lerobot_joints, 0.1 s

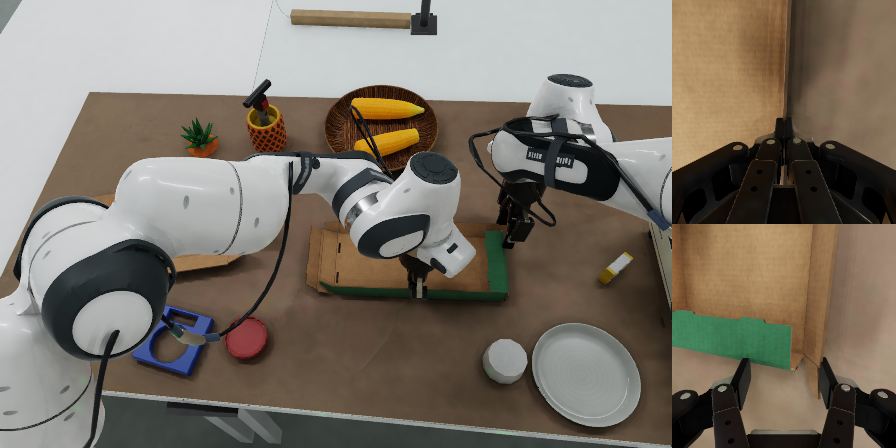R joints 3 23 8 -107 5 116 -82, 542 -225 39, -29 10 -95, 95 7 -29, 60. L joints -3 30 -49 -111 21 125 26, 410 -42 37, -9 1 -100, -99 -6 9, 3. Camera -4 16 949, 52 10 -85, 10 -99 -6
{"right_j1.pos": 3.5, "right_j2.pos": 23.1, "right_j3.pos": 8.1, "right_j4.pos": -106.7, "right_j5.pos": 5.2, "right_j6.pos": 116.3, "right_j7.pos": -82.2, "right_grip.pos": 68, "left_j1.pos": -2.7, "left_j2.pos": 30.0, "left_j3.pos": -49.5, "left_j4.pos": -111.2, "left_j5.pos": 21.5, "left_j6.pos": 125.1, "left_j7.pos": 26.3, "left_grip.pos": 4}

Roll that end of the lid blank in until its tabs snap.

{"right_j1.pos": 9.0, "right_j2.pos": 18.4, "right_j3.pos": 6.6, "right_j4.pos": -114.7, "right_j5.pos": -0.6, "right_j6.pos": 125.2, "right_j7.pos": -66.4, "right_grip.pos": 81, "left_j1.pos": -2.7, "left_j2.pos": 31.4, "left_j3.pos": -49.0, "left_j4.pos": -111.5, "left_j5.pos": 21.5, "left_j6.pos": 126.1, "left_j7.pos": 26.6, "left_grip.pos": 0}
